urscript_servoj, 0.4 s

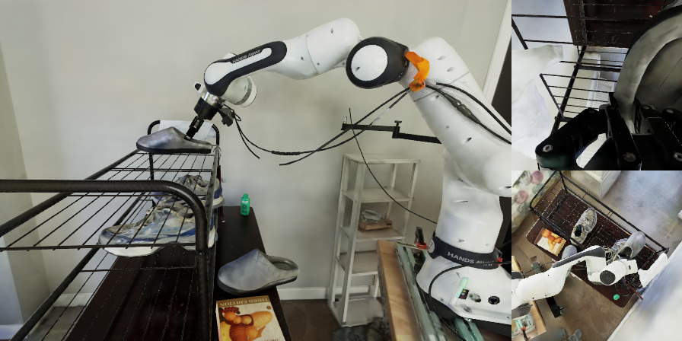R joints 1 36 -12 -75 26 143 -50, 854 -91 357, 55 9 -83, -42 89 -18, 18. Camera 288 682 510, 33 -90 -27, -93 -36 5
servoj([0.0143, 0.6352, -0.2048, -1.3141, 0.4453, 2.4896, -0.8702])
rq_move(201)

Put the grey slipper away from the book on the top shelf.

servoj([0.0161, 0.6280, -0.2069, -1.3227, 0.4432, 2.4830, -0.8705])
rq_move(113)
